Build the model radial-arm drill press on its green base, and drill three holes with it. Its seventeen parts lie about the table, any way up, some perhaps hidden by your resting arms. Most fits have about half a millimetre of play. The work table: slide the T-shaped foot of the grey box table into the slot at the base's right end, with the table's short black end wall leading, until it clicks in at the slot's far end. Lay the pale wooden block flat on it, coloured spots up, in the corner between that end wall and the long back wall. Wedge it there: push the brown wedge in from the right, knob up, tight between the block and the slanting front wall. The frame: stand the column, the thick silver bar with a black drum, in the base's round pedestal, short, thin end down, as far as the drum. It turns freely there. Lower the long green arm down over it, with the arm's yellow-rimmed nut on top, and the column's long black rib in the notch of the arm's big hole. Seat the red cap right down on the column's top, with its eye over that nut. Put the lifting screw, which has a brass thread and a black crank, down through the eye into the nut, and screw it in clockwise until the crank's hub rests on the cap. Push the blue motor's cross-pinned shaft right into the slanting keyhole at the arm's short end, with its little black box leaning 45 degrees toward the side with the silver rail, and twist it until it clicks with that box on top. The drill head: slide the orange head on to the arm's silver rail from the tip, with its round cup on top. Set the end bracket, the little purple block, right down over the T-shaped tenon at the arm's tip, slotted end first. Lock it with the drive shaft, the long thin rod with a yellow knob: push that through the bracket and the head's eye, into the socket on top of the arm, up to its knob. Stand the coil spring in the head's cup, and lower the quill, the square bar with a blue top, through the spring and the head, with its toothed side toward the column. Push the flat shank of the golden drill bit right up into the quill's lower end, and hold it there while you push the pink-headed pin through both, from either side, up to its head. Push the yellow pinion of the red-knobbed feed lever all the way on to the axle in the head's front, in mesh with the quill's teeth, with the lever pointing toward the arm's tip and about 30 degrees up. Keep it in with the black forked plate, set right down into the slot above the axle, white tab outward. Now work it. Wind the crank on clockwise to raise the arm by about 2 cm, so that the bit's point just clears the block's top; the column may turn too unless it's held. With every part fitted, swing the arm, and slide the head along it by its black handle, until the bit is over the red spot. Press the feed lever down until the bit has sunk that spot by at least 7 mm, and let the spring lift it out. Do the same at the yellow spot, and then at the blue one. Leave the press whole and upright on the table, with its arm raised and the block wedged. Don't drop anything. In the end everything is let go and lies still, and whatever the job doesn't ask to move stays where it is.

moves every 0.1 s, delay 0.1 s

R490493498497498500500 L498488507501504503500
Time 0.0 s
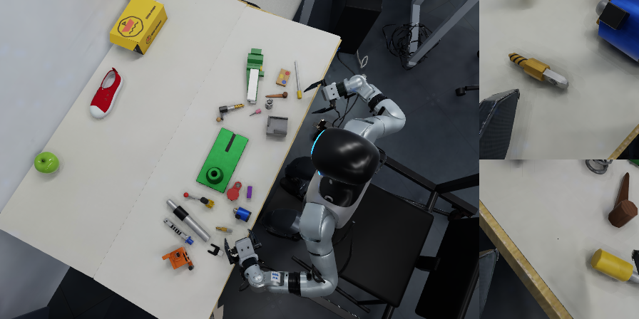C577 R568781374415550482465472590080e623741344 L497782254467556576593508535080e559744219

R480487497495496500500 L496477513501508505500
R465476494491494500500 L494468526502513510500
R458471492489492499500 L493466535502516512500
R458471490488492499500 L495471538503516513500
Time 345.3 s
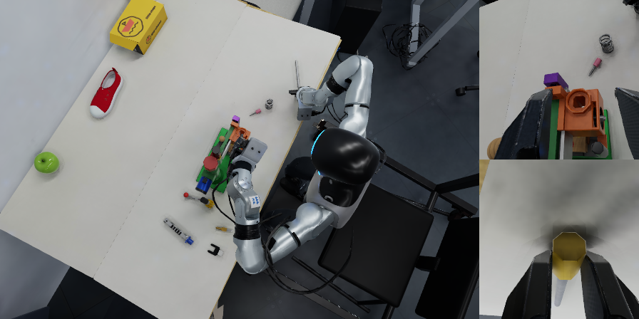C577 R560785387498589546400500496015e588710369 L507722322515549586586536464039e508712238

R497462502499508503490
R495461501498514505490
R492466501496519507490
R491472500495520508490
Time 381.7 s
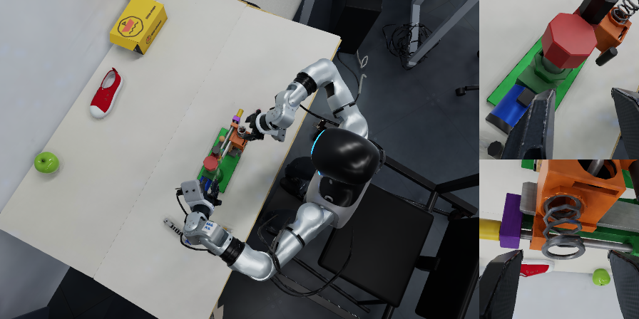C577 R505740334448585509479497402051e560706364 L477735290510559580592464515035e513709233

R504496504e507489500 L482526477495487506500
R506492509 L482528475494487506500
R509490512499500497500 L482528475494487506500
R511487518499500497500 L482529474494486505500
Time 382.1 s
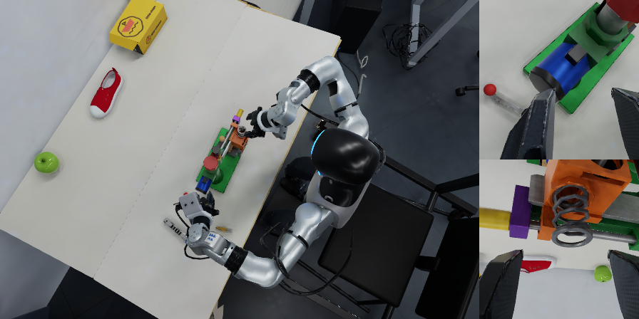C577 R507736337447584510478498402051e563703364 L471745281495566575591472531035e516709229

R513485523 L482529474495486505500
R514484526 L482529473495486506500
R515490526 L481528472494486506500
R517496528 L481528472494485506500
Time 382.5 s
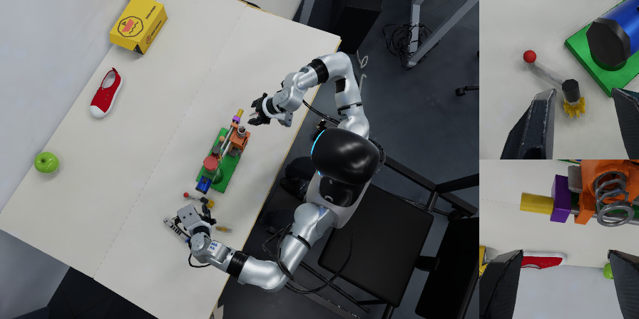C577 R511730346448585510478498403051e571701366 L466756273480570569586479546035e518710227

R517500530 L480528471494485506500
R517506530 L481529470494485506500
R516511530 L480529470493485506500
R516514530 L481529470493485506500
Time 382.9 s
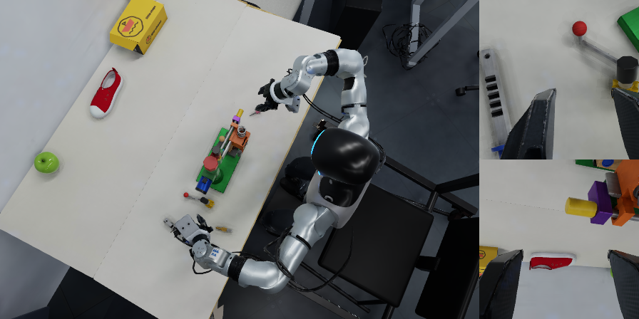C577 R517731357448585509478497403051e579702368 L460766264466573559579488560035e518713227

R514517529 L480529469493485506500
R513520527501499499500 L481528468493485506500
R511520523 L482526470494486505500
R508515517 L486519475495489504500
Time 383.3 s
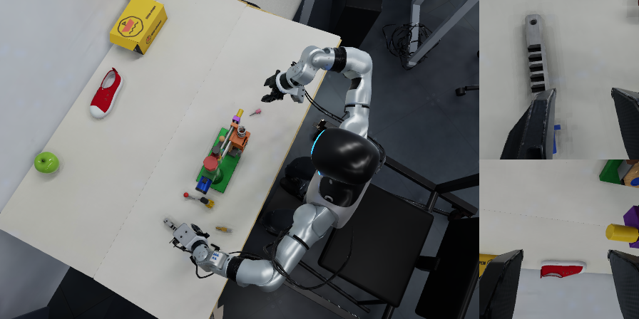C577 R521737366449586509478497403051e585704369 L454777256453574548569497572035e516717227

R506515512 L492510482496493503500
R506516510 L496503488497496502500
R505516509 L499501491498497500500
R504513507 L500501492
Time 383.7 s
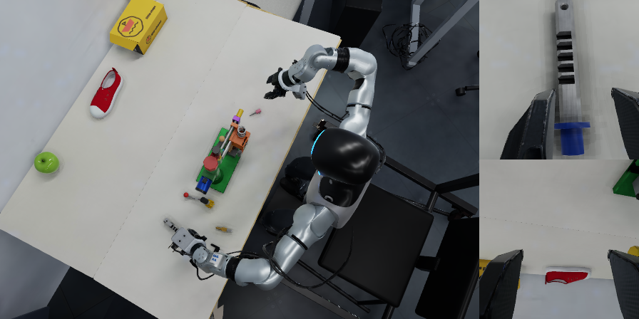C577 R523742370449586509479498402051e588706369 L452779253449574544566500575035e516719228

R503511506 L500501492e503503497
R503510505 L500500492e503503497
R503509505 L498497496
R504509505 L497495499
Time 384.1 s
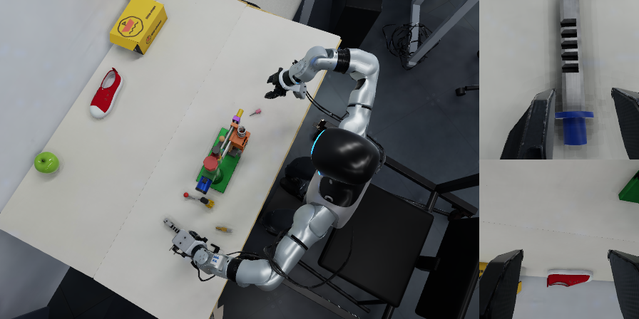C577 R524745372449585509479498402051e590706368 L452779252449574543565500576035e516720227

R504510505 L500500497
R503508504 L501502497
R503506502 L501501498
R503505502
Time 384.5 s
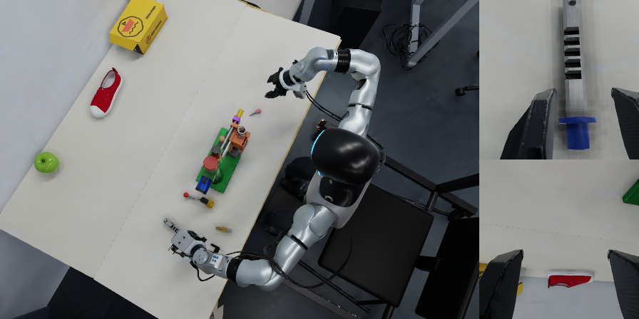C577 R524746373448585509479498402051e591706368 L452779251449575543564500577035e516720227

R503505501
R503505501
R503504501
R502503501
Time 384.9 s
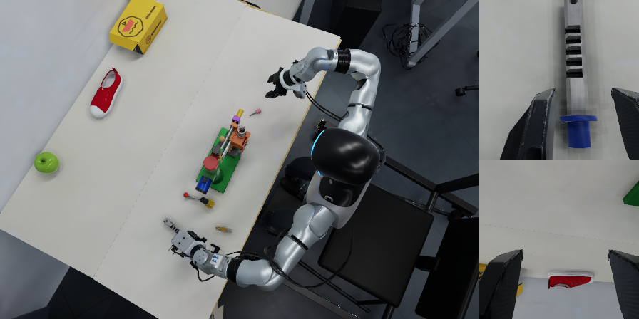C577 R525747373449585509479498402051e591706368 L452779251449575542564500577035e517720227

R501502500
hold
hold
hold
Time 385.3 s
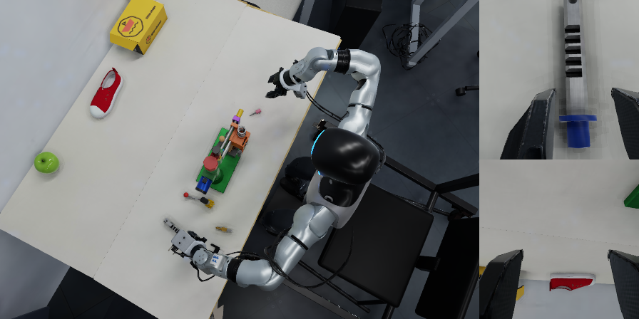C577 R525748373449586509479497402051e591706368 L452779251449575542564500577035e516720227

hold
L498502501
L496505502
L495506503
L495507504
L495507504
L495507504
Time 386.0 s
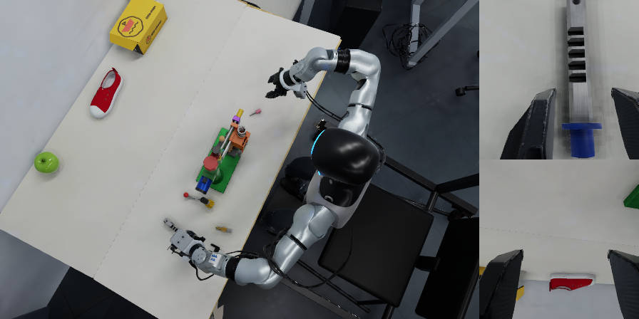C577 R525748373449586509479497402051e591706368 L450781252448575542564501577035e515722229

L495507504
L495508504
L495508504
L497507503
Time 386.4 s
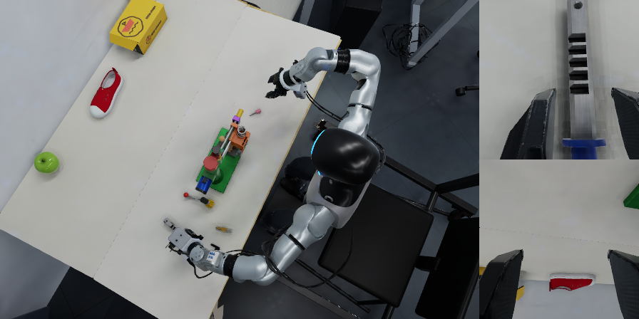C577 R525748373449586509479497402051e591706368 L449783254448575542564501577035e514724230

L497506503
L497507504
L496507505
L496507504
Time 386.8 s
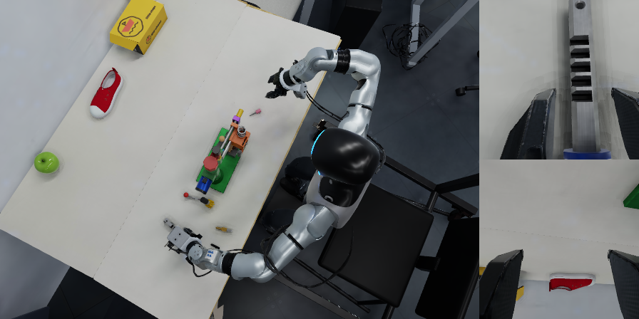C577 R525748373449586509479497402051e591706368 L448785254449575542564501577035e513727232

L496506505
L496507505
L495507506
L496506505
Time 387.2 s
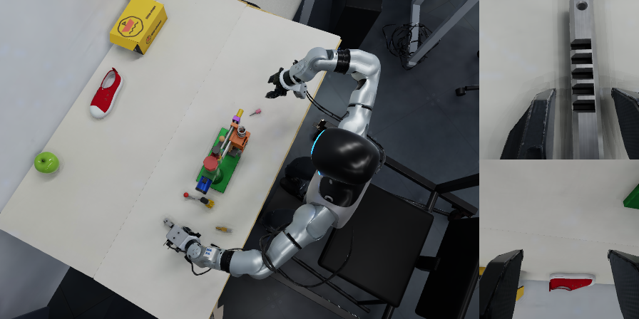C577 R525748373449586509479497402051e591706368 L446787255449575542564500577035e512729234

L497504503
L499502503
L499501503
L500500504
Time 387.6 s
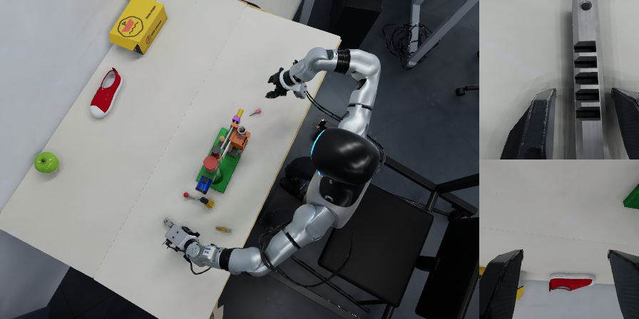C577 R525748373449586509479497402051e591706368 L446788255448575541563501577035e511730235

L500500504
L500501504
L500500502
hold
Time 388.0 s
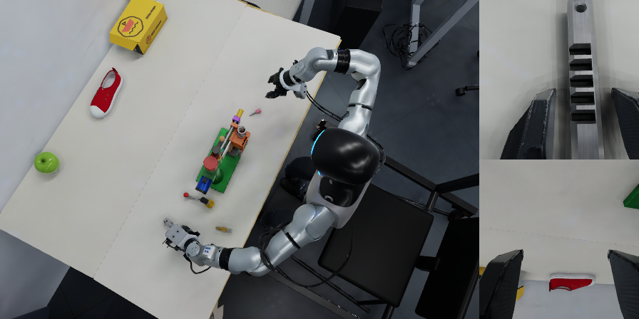C577 R525748373449586509479497402051e591706368 L446788256449575542564501577035e511730235

hold
hold
L500500501500500500465
L500500501500500501465
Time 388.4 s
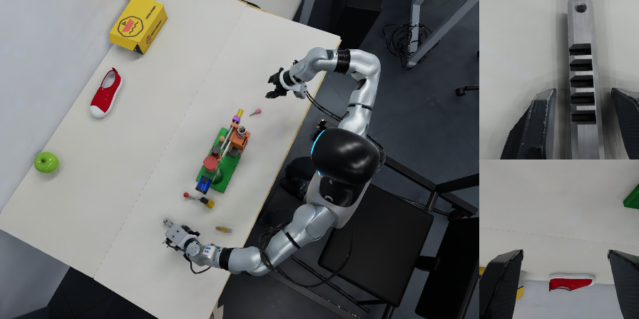C577 R525748373449586509479497402051e591706368 L446788256449575542564501577021e511730235

L500500500500500500479
L500500500500500500485
L500500498500500500485
L500500499500500500485
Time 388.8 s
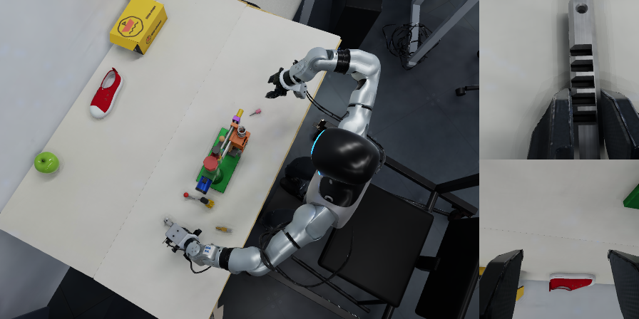C577 R525748373449586509479497402051e591706368 L446788256449575542564501577016e511730235

hold
hold
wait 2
R500500500500500499478 L499487502500501501490
R500500500500500499478 L497474503499503503490
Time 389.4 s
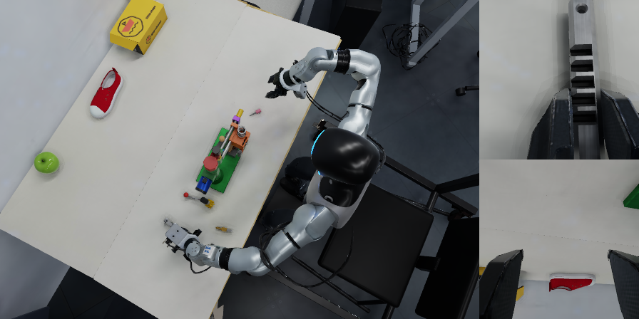C577 R525748373449586509479497402043e591706368 L446787256449575542565501576016e511728235

R501500501500500500487 L495464510497508507490
L492462516495512511490
L493472514496510509490
L493474515495511510490
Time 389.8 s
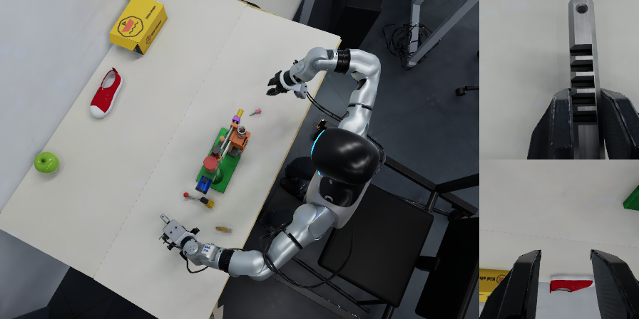C577 R525748373450586508479497402030e591706368 L443775260446572545572511569016e511723233

L492472518495513512490
L491467522494516516490
L492469523493517516490
L493470525494517516490
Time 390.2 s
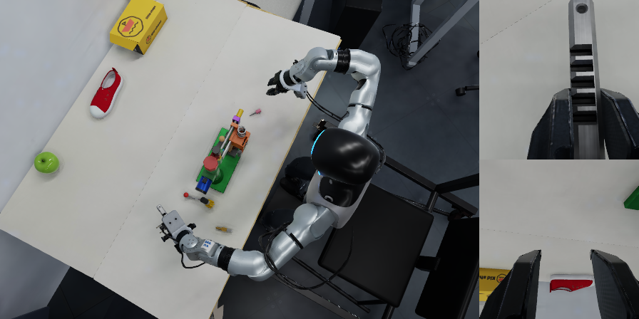C577 R525748373449586509479497402030e591706368 L441766266443566549579526555016e511720233

L494469526494517516490
L496469527495517517490
L499470529495517517490
L502470530496517517490
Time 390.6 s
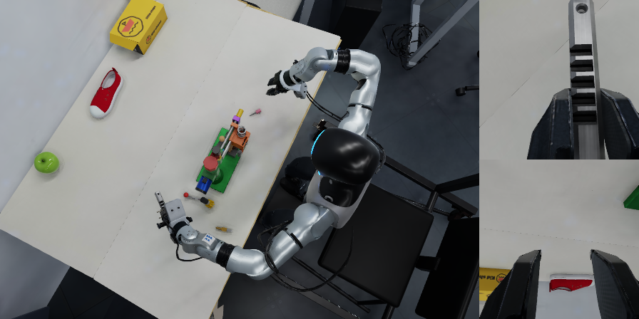C577 R525748373449586509479497402030e591706368 L439756275442559557582544537016e510718234

L503469531497517518490
R494495494496501502500 L505468531498517518490
R489490488492502504500 L506467532498517518490
R482484481486505507500 L509467533499517518490
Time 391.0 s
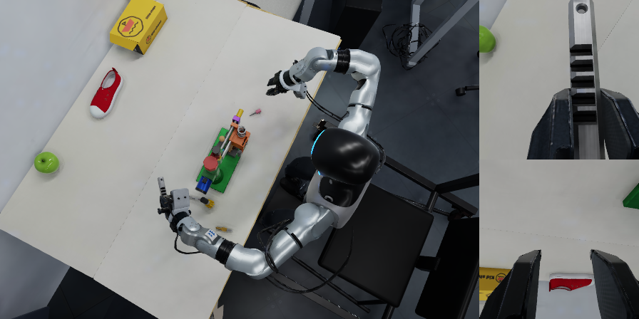C577 R524747372448585506478494403030e590707368 L441747285444551566577561519016e510717235

R479482478482507509500 L511467533499517518490
R479482477480509509500 L514468534500518518490
R480482478479510508500 L516467534500518518490e498502503
R481483480479510507500 L519469534500518518490e498503503
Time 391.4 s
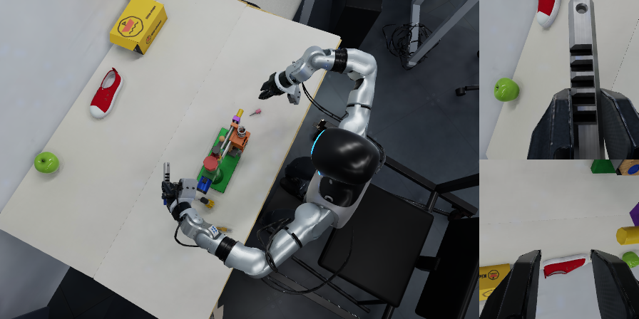C577 R517741365440580495471472408030e588707369 L445738295449542575566575503016e509716235

R483485481478511505500 L521468533501518518490
R485487484478511503500 L523468532501519518490
R486487485478512502500 L525469532501519517490
R488489487478512500500 L527471530501519517490
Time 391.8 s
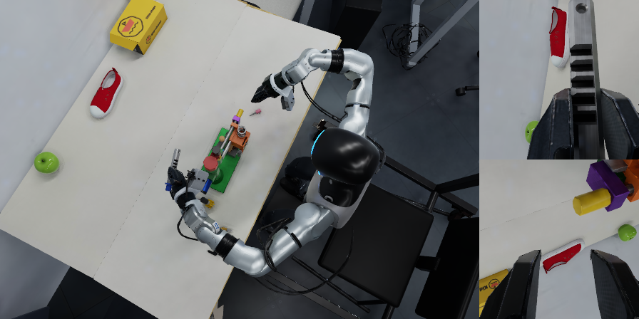C577 R512737360435574484462450422030e586708369 L452730304458535584550586489016e509716236

R489490487478512499500 L529473529501519517490
R491492487478511498500 L531476527502519517490
R492493488478511497500 L532476527502519517490
R494494489478510496500 L534477525502519517490
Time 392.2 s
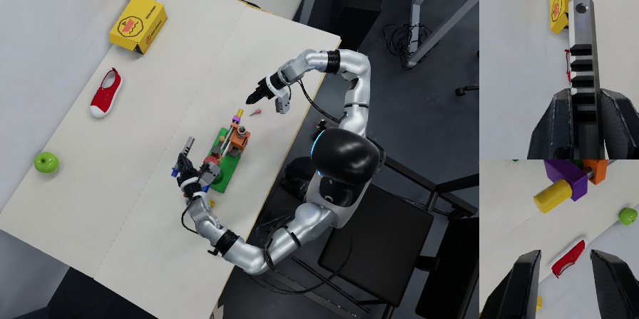C577 R509735356433571476451434443030e584708370 L462724312470530591530593479016e508716237

R495496489478510495500 L535477524502519517490
R496497489479509493500 L536480521501519517490
R497499489478509492500 L537482519501519516490
R499500488478508491500 L538485517501519516490
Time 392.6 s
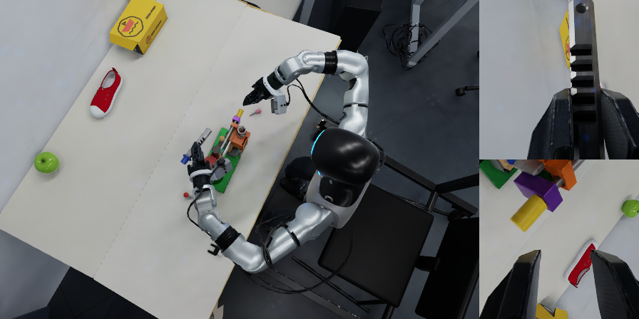C577 R507735353435569467441427465030e582709370 L473720318485527595507596473016e507715239

R500499488478508491500 L538487516501520516490
R501501487479507490500e494508501 L538488515501520516490
R501501487479506489500e494509501 L538489514501520516490
R501498485479505490500 L537492511501519516490
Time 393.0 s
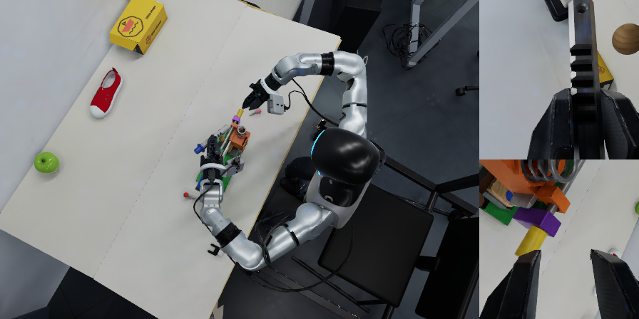C577 R508737350440568457429431490030e581711370 L486718322501528596484595472016e507714240

R502495485479504490500 L538494509500519516490
R504498485479503489500 L537496507500519516490
R504499484479503488500 L537498506500519516490
R505499483479502488500 L535500504500519516490
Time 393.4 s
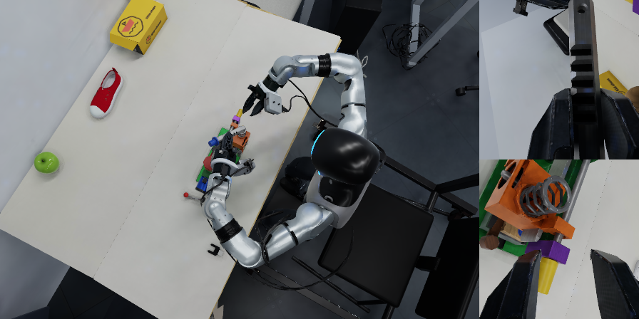C577 R509737345446563445421440509030e579713370 L497720324516533593461589475016e506714242

R506499483479501487500 L534501503499519516490
R507498483479500487500 L533503501499519516490
R507498483479500487500 L531506500498518516490e496504508
R508497483479499487500 L529508498498518517490e496505508
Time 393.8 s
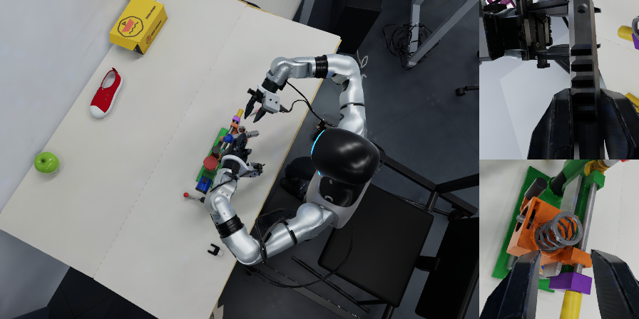C577 R511737340454557431413456522030e578714370 L507723323528541587441579482016e505714244

R509496482479498487500 L527509498498518517490
R509494482479497488500 L523511496497517517490
R510493483479497488500 L522512496497517517490
R510492484479496488500 L519513495497516517490
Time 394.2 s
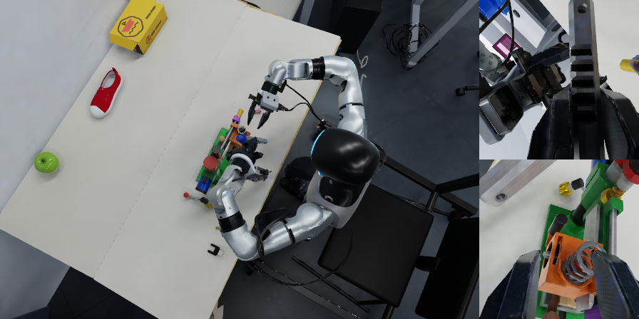C577 R514737335463545419407476529030e577716370 L515729321535551578424565491016e504715246

R511492484479495488500 L518514494497516518490
R511492484479494488500 L515515494496516518490
R511492485479494488500 L512516494496516518490
R507493490486496493500 L508516495496515518490
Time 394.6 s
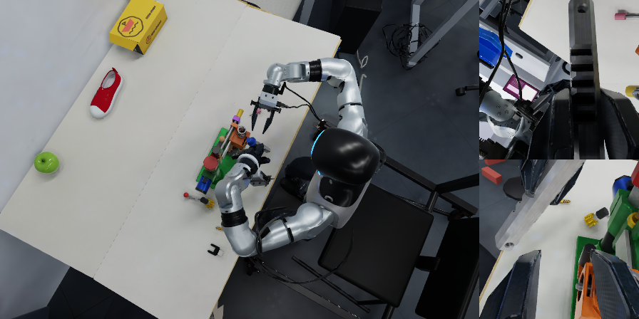C577 R518736330474528408404499527030e576719370 L520736318536565567411545504016e503716250

R503494495493498497500 L505517495496514519490
R501496498 L502518495495513520490
R501496498 L500518496495512520490e499495506
R501496498 L497517497495511519490e499492505
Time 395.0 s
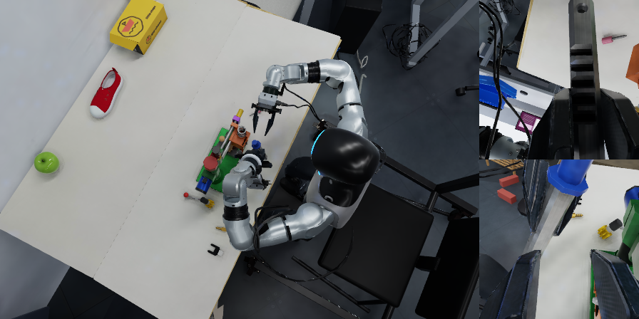C577 R518735329475526407404501526030e575720370 L520743316530576558405527514016e502716252

R501496498 L495517498496509517490
R501497499 L497514500497508513490
R500498499 L498511502498507511490
L499509502498505509490e500493502
